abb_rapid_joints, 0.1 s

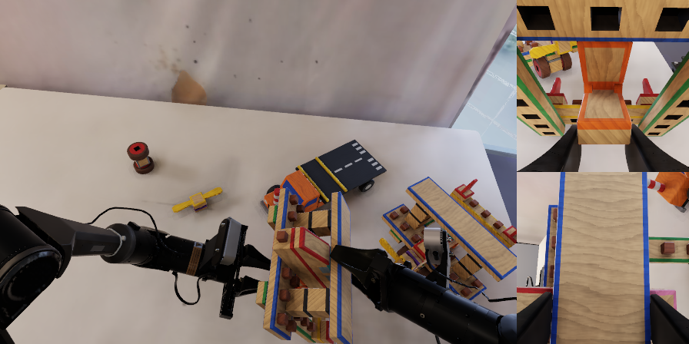R joints -6 58 -24 81 60 -36, 226 -142 234, 51 78 -37, 1 -44 -90, 63. L joints -27 107 -39 72 -64 -25, 228 -31 131, 0 -96 -30, -100 0 -1, 32. Camera 2 -36 733, 60 8 -79, 13 -99 0
T_ROB_R: MoveAbsJ [-6.2,58.5,-24.2,81.3,60.1,-35.7], vmax, fine, tool0;
T_ROB_R: g_MoveTo 63.2;
T_ROB_L: MoveAbsJ [-26.9,107.3,-39.2,72.2,-64.4,-25.3], vmax, fine, tool0;
T_ROB_L: g_MoveTo 31.5;

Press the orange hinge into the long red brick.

T_ROB_R: MoveAbsJ [-5.8,57.9,-24.8,82.2,61.8,-33.2], vmax, fine, tool0;
T_ROB_R: g_MoveTo 22.5;
T_ROB_L: MoveAbsJ [-29.6,111.2,-39.4,69.4,-62.9,-22.0], vmax, fine, tool0;
T_ROB_L: g_MoveTo 28.9;
